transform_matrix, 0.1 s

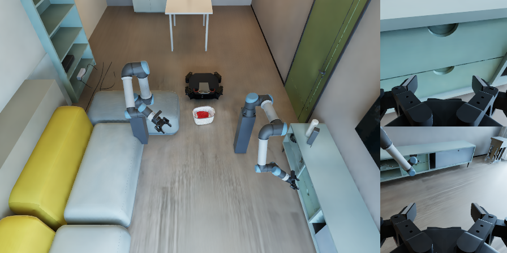R 499 -208 771, 45 76 -48, 88 -48 6, 85. L 732 993 249, 22 84 -50, 97 -26 0, 85. Camera 1858 -15 2311, -67 0 -74, 0 100 0
right matrix: 0.184 0.876 0.446 0.499 0.443 -0.479 0.758 -0.208 0.878 0.058 -0.476 0.771; gripper: 0.085
left matrix: 0.134 0.966 0.223 0.732 0.483 -0.260 0.836 0.993 0.865 -0.004 -0.502 0.249; gripper: 0.085

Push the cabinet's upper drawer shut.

done
